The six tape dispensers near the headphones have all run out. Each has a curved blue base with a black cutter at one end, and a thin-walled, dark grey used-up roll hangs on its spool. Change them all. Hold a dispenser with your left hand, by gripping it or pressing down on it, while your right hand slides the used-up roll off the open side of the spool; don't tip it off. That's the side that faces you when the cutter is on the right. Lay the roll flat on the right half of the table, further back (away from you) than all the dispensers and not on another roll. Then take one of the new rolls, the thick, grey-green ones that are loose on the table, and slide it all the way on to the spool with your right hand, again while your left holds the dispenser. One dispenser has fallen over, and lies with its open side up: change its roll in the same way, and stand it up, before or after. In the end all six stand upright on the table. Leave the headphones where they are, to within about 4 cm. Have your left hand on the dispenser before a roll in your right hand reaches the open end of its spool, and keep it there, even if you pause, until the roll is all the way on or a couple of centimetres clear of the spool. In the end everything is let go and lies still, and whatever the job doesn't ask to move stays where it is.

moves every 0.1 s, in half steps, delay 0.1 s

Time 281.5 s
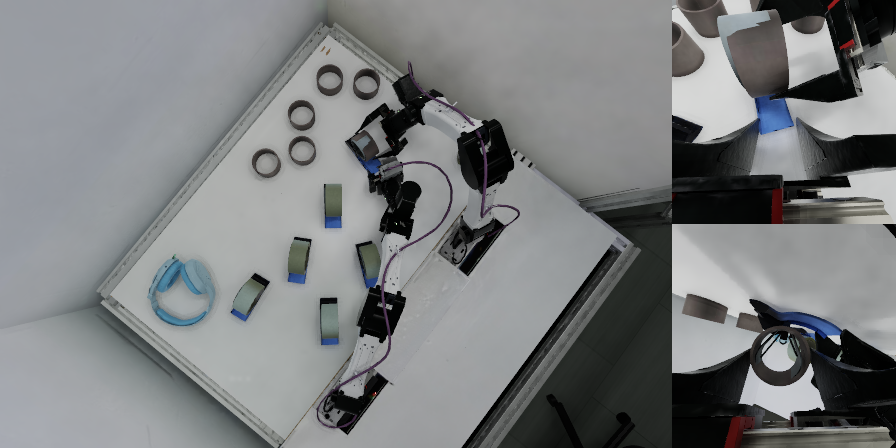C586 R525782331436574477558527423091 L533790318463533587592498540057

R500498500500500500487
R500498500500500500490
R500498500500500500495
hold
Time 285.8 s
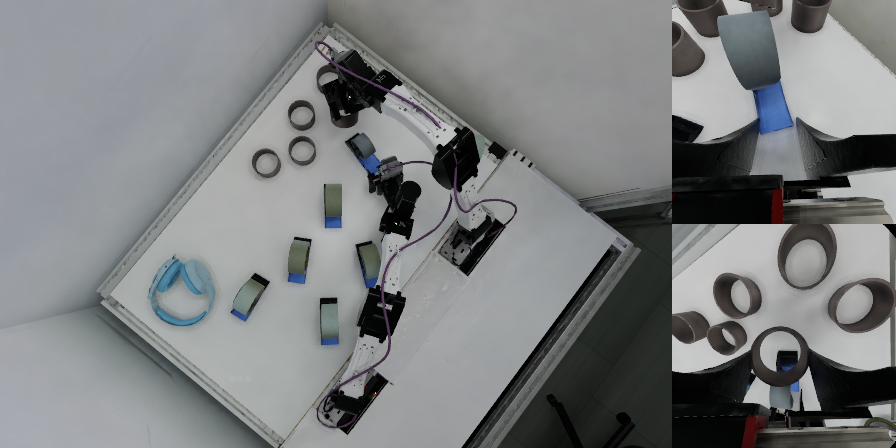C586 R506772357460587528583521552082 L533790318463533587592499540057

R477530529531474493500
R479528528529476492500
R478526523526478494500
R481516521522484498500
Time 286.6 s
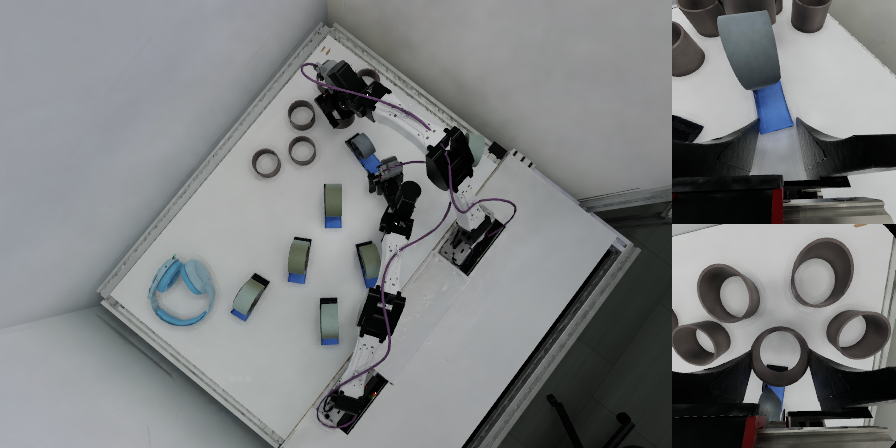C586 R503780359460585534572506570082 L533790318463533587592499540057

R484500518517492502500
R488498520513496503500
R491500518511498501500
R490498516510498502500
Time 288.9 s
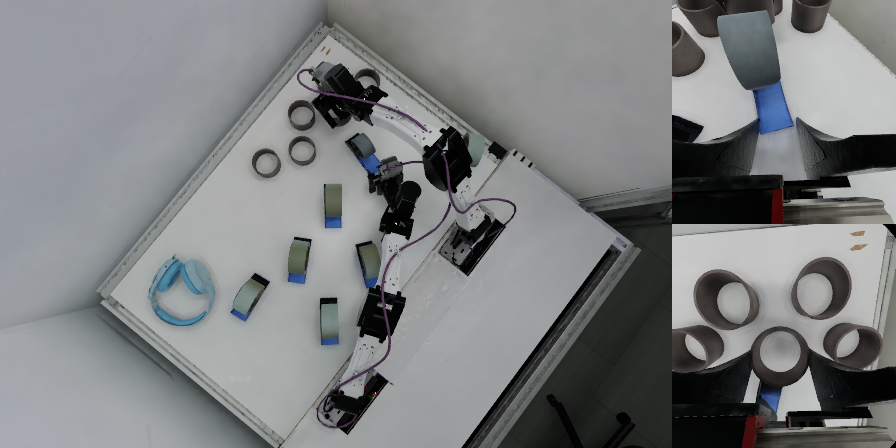C586 R500781362459582539568500573082 L533790318463533587592499540057

R509532492500500500500
R511532491
R509528492
R503508497
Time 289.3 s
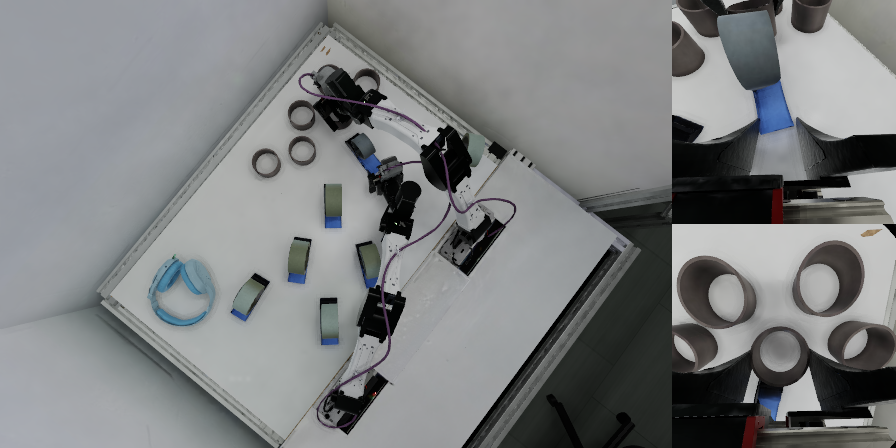C586 R502786361459583538568500573082 L533790318463533587592499540057

R503504497
R505500496
R505498496
R505498496
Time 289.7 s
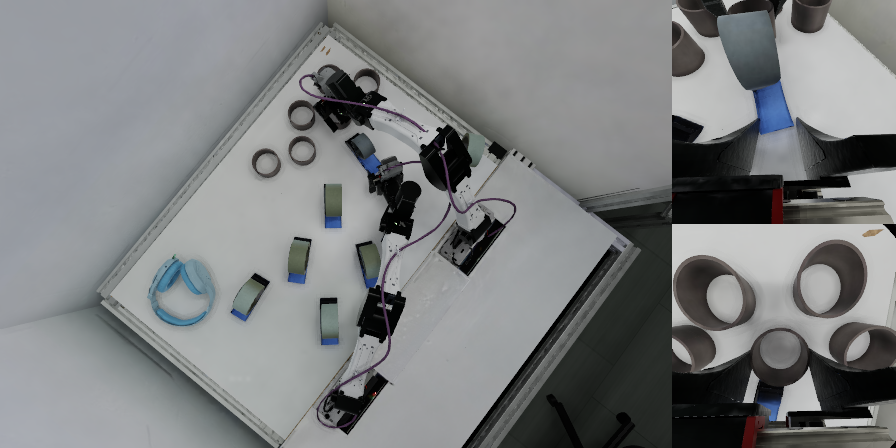C586 R501787361458582539568500573082 L533790318463533587592499540057

R505498496
R505496496
R505496496
R505496496
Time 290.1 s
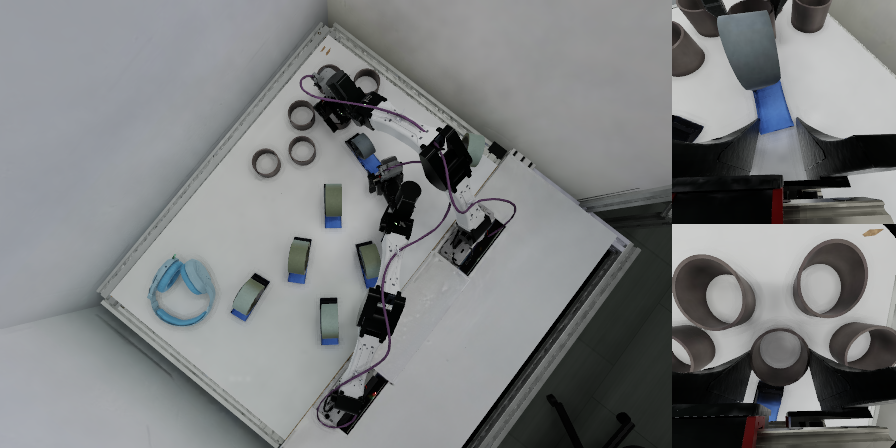C586 R501788361458582539568500573082 L533790318463533587592499540057

R505496496
R505496496
R505496496
R503496497
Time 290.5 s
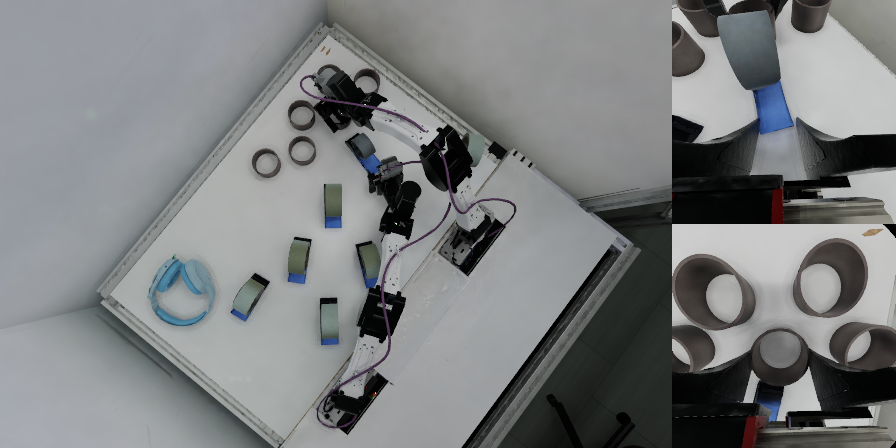C586 R501788361458582539568500573082 L533790318463533587592499540057

R503496497
R503496497
R502496499
R500496500
R498496501
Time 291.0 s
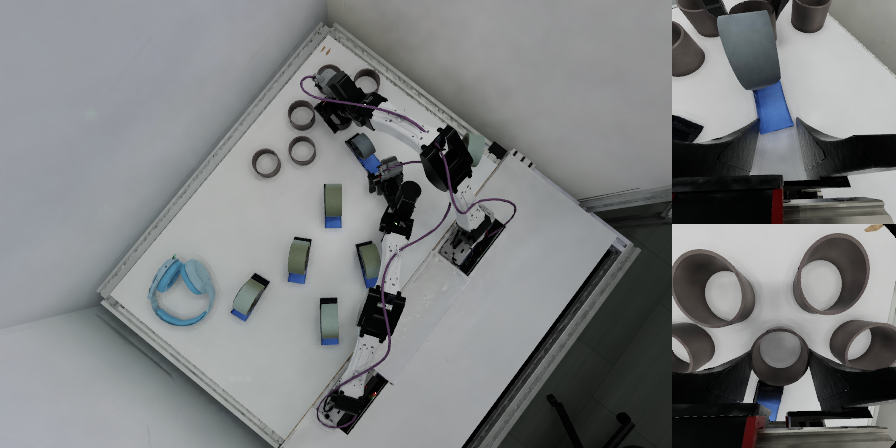C586 R502788360459583538568500573082 L533790318463533587592499540057

R498496501
R497496503
R497496503
R497496503
R497496503
R497496503
R497496503
R497496503
R498464501503500503514
R498434501505500506510
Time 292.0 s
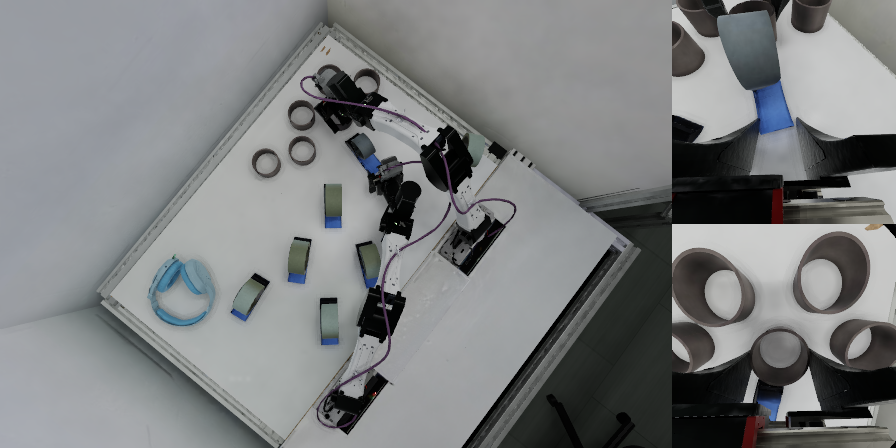C586 R502788360459583538568500573083 L533790318463533587592499540057

R498404501506500508508
R497386503510500510500
R504378499508504509500
R518384491504508505500
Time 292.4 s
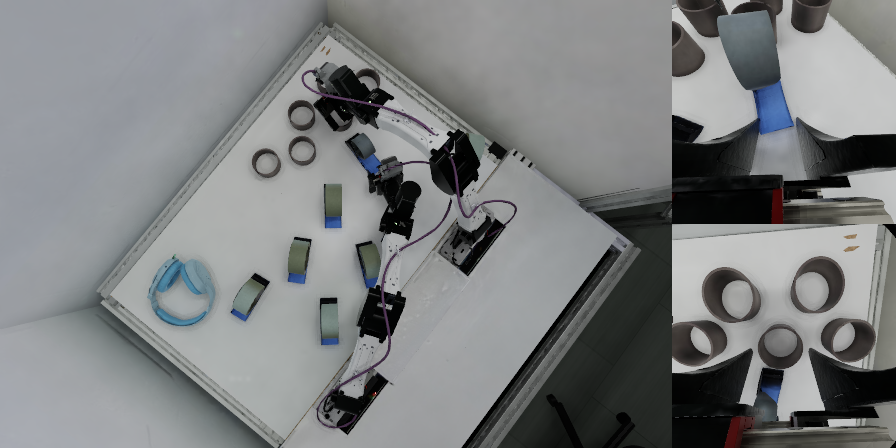C586 R502775360456580541568500573091 L533790318463533587592499540057

R547416485500516503500
R570446482500524503500
R589472479497530503500
R599492482497532503500
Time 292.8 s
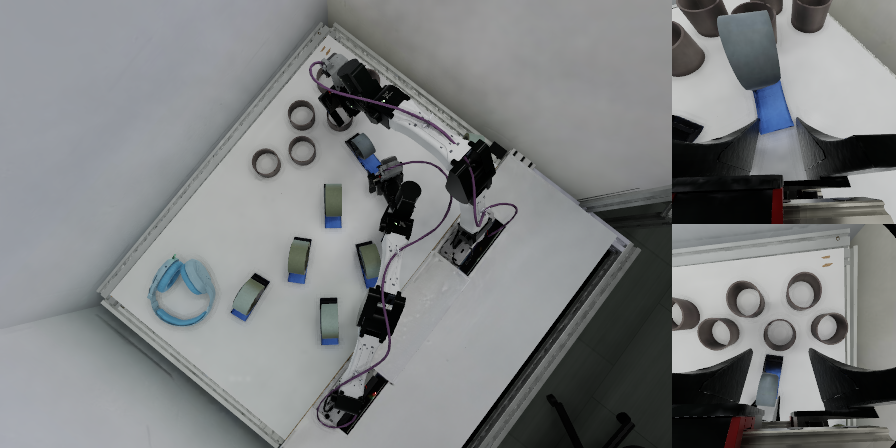C586 R507759357455577545571500571091 L533790318463533587592499540056

R597498496498534504500
R595500500501534504500
R590498499502532506500
R586496498505532506500
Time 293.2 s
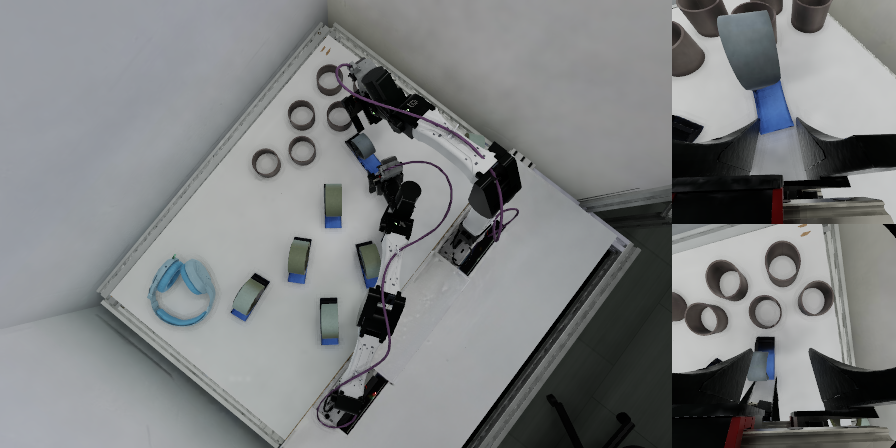C586 R523757352462578549580501560091 L533790318463533587592499540056

R586496498506530508500
R587498496506532508495
R587502496506532508495
R586504495505532506500
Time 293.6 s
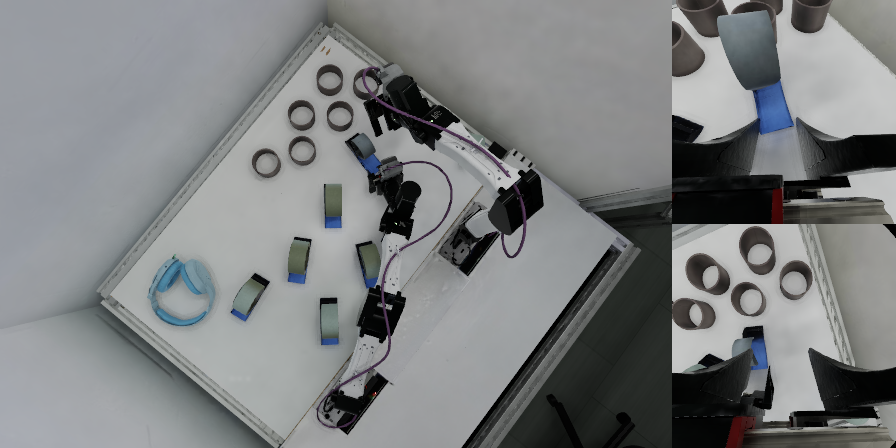C586 R538755348467576555587501550089 L533790318463533587592499540056

R586506495505532506500
R587508494504532505500
R589510492504532505500
R589512489505530503500
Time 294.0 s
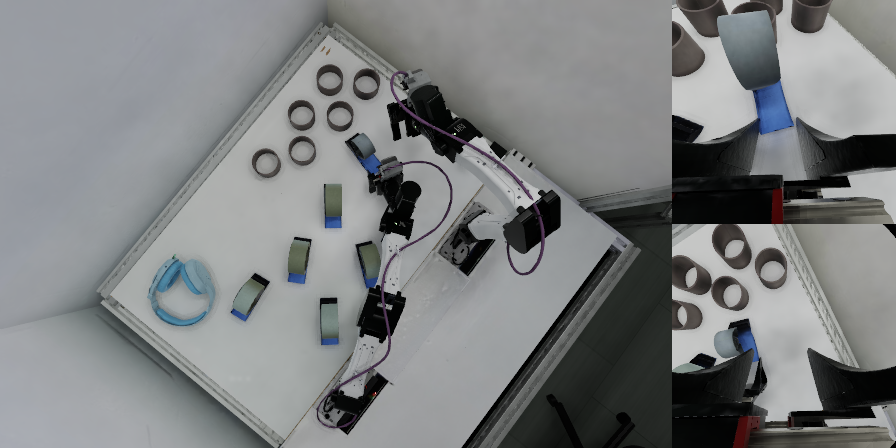C586 R552754344473574561592502538087 L533790318463533587592499540056

R590514487504530502500
R590514487504530502500
R588514485503532500500
R593518481500532500500
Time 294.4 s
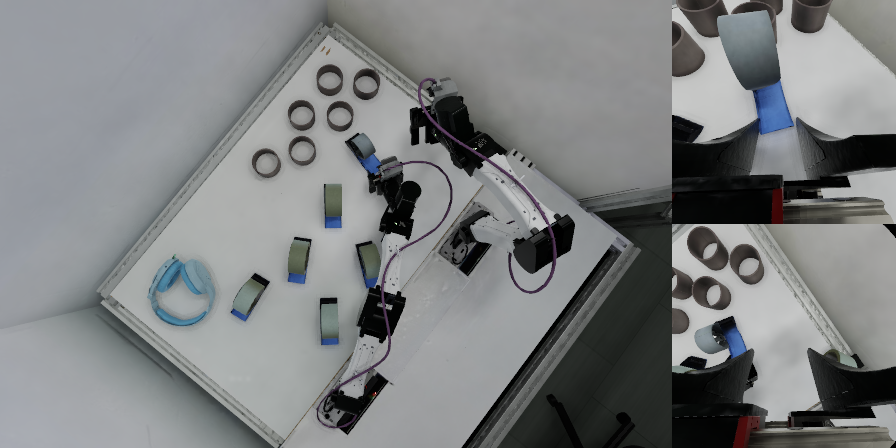C586 R566753340480571567597503526087 L533790318463533587592499540056

R592522477499530498500
R595524472496530495500
R594526467495530494500
R592526464493530495500
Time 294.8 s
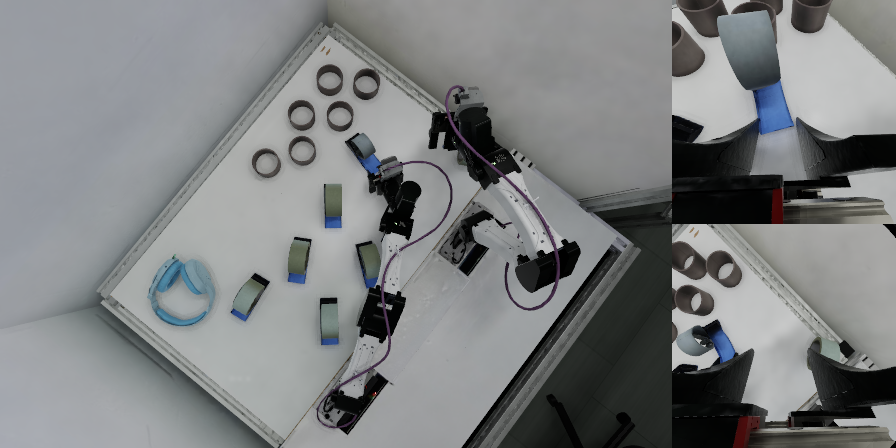C586 R579752336488568572599504513087 L533790318463533587592499540056

R593528463492530493500
R591530463492530493500
R582532465491528492500
R566532470489522493500
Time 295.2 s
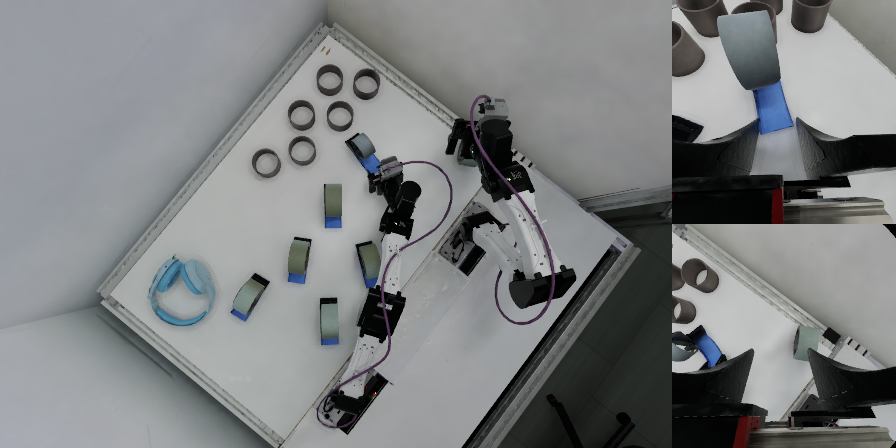C586 R593751331499566575600504497087 L533790318463533587592499540056

R555534479489518493500
R547538485489516493500
R540540489491514495500
R534536491491512495500
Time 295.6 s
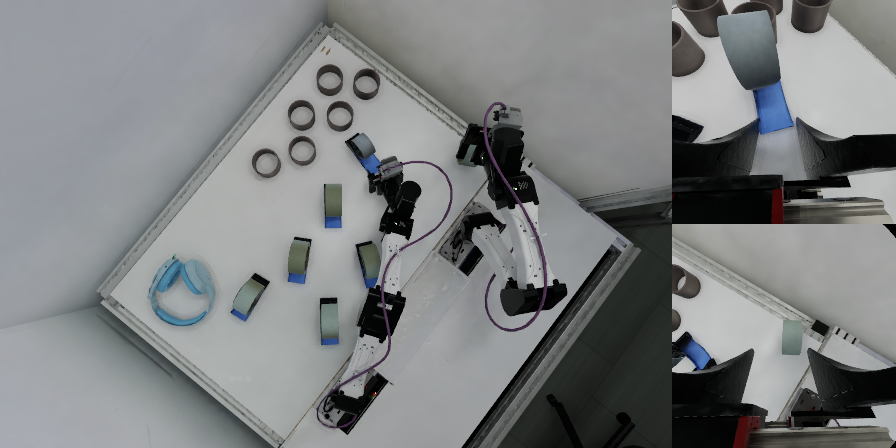C586 R601752327508566575599503487087 L533790318463533587592499540056

R529532495492510496500
R526528497492510496500
R520528499492506496500
R511530501490504498500
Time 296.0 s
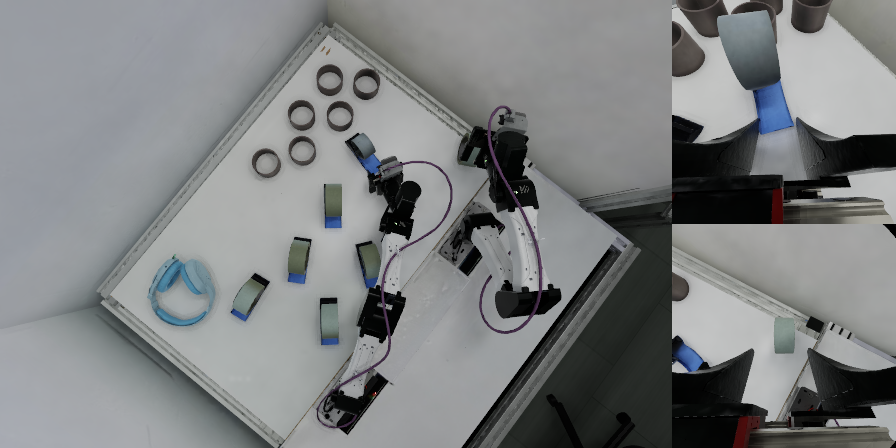C586 R605754325512566575598502483087 L533790318463533587592499540056

R508534504486502499500
R505538506483502498500
R505534506486502499500
R502528506489500499500
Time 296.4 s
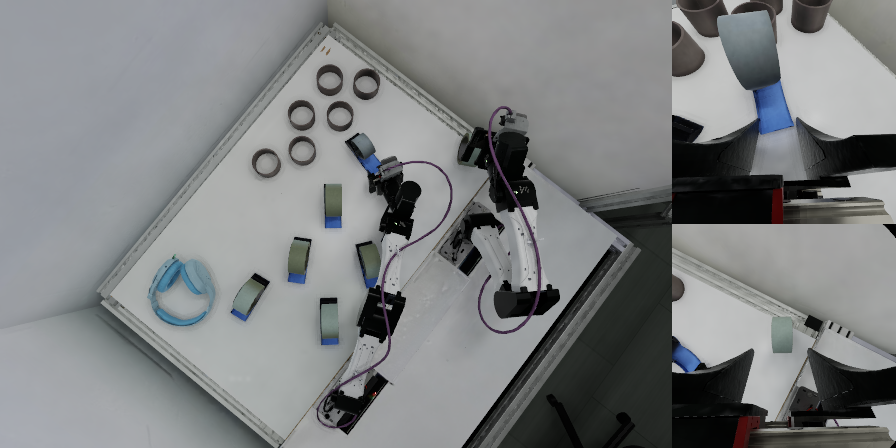C586 R606755325513567573598502481087 L533790318463533587592499540056

R502524506492500499500
R502522506492500499500
R502522506492500499500
R502522506492500499500
R502518506493500501500
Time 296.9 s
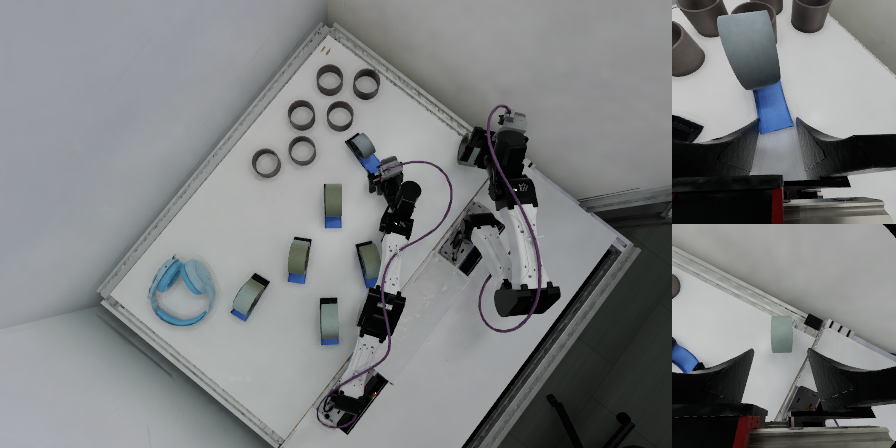C586 R606757325513568572598501481087 L533790318463533587592499540056

R501512504
R499500506
R498496504
R498494504
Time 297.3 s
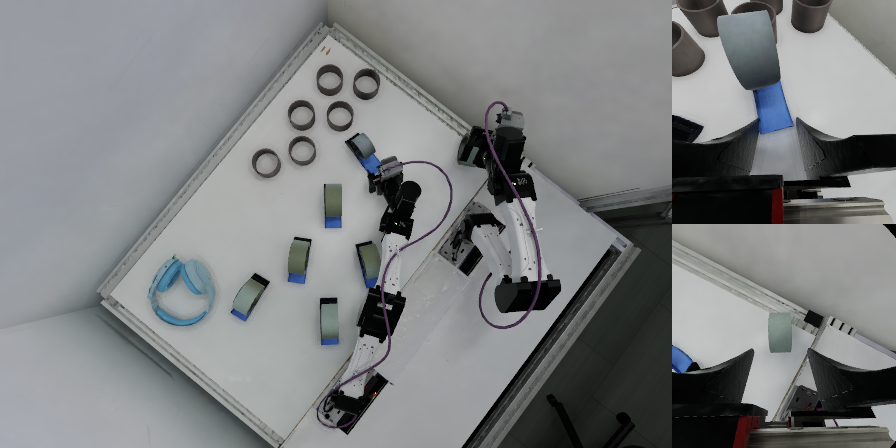C586 R606760325513572568598500481087 L533790318463533587592499540056

R498496501
hold
hold
hold
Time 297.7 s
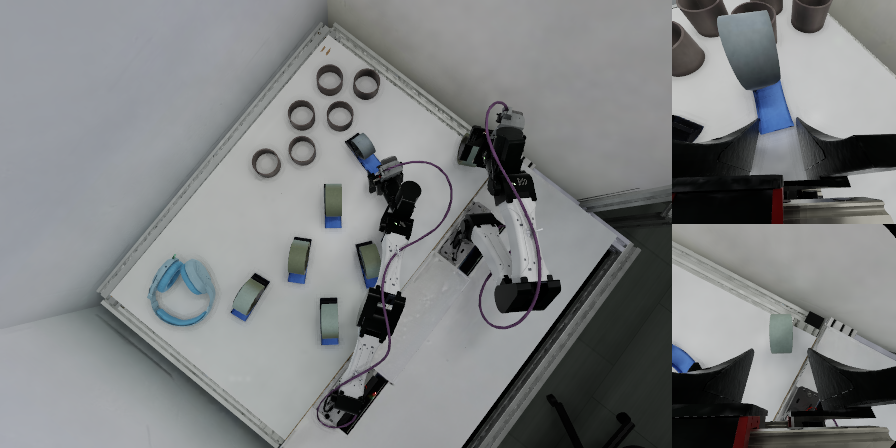C586 R606759326513571569598500482087 L533790318463533587592499540056

hold
hold
R502518509
R504534517
R506550523
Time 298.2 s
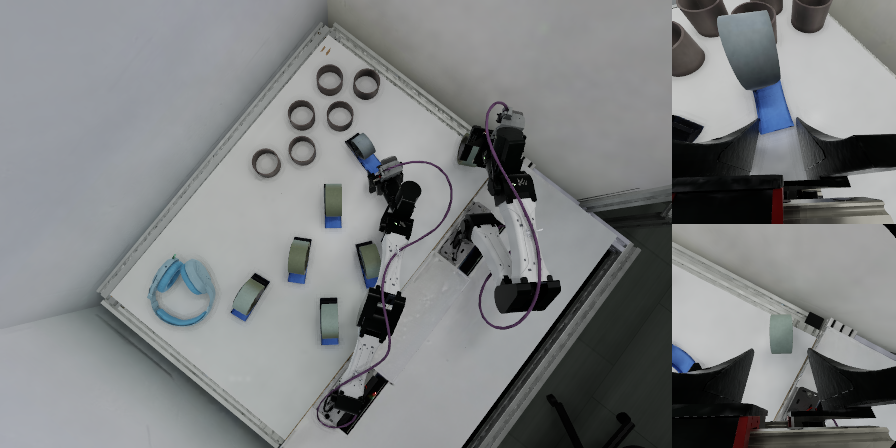C586 R606760326513570570598501481087 L533790318463533587592499540056

R505552529
R505550535503498497500
R503542539506498498500
R502524532507498499500
